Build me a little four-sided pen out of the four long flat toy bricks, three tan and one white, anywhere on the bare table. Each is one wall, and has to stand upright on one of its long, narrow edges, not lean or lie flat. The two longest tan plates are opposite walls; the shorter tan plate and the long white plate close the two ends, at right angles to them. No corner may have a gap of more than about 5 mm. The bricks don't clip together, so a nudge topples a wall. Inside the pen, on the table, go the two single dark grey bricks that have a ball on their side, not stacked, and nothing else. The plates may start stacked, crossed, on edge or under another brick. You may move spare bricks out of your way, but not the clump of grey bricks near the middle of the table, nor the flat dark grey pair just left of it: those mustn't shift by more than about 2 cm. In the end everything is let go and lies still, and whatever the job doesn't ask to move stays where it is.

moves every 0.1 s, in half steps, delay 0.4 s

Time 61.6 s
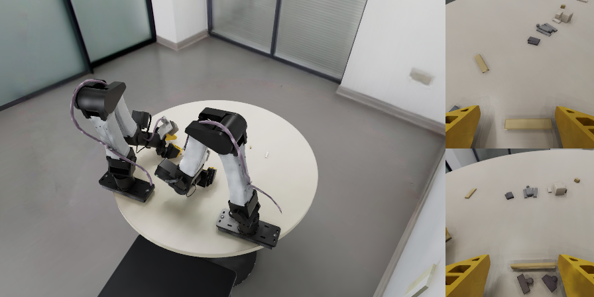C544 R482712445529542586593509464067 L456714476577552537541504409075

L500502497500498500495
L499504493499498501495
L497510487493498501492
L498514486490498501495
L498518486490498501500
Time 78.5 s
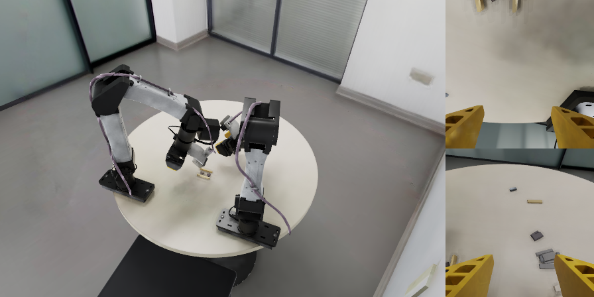C544 R498701467427547550554495584059 L458702442469594513475505403068

R484486530 L463510498488444505500
R484486530 L460510498490444506500
R484486530506500498500 L458510495490446506500
R486486529507500499500 L456510493490446506500
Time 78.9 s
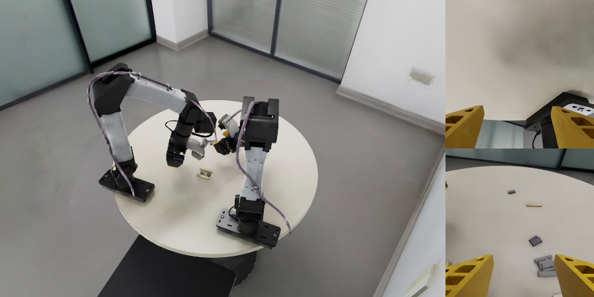C544 R496701469427546550554494584059 L454702444467594501504502400068

R486486529507500499500 L456510493490446504500
R484486527 L458510495490446504500
R483486529 L456510493490446504500
R484486530 L458510492488446505500
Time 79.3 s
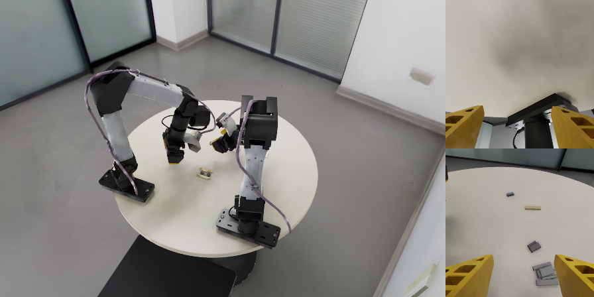C544 R494701471427546550554493584059 L450702446468594488532499405068

R484486530 L459508491488446505500
R484486530 L461508492488446505500
R483486529 L461508489488446505500
R483486529506500500500 L464510489490450504500
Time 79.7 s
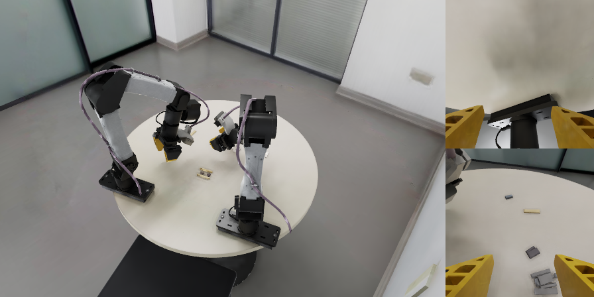C544 R492701474426545550553493584059 L445702447474594477558496419068

R484486527506500500500 L468510488490456504500
R487486525 L472508487490462504500
R487486525 L474508486489466502500
R487484525507500499500 L474508486490468501500
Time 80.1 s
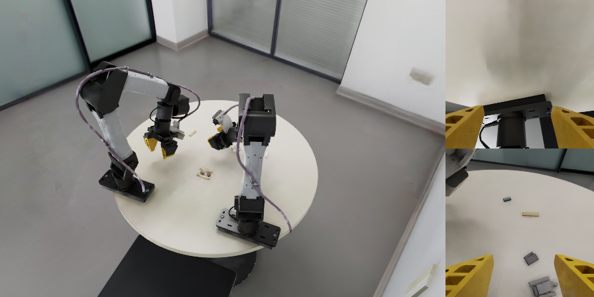C544 R491701476426545550553493584059 L440702449481593468579495439068

R487486525507500499500 L475508484491470502500
R487486522507500499500 L478508485491474502500
R490486519 L484508482491482502500
R492486518 L488510481491490502500
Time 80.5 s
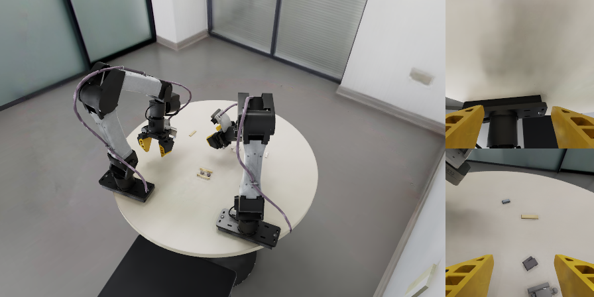C544 R489701477426545550553493584059 L437702450489592463590494457068

R493484517 L491510481491496502500
R493484517 L491510481491496502500
R493484517 L491508481491498502500
R494488514 L491508481491498502500
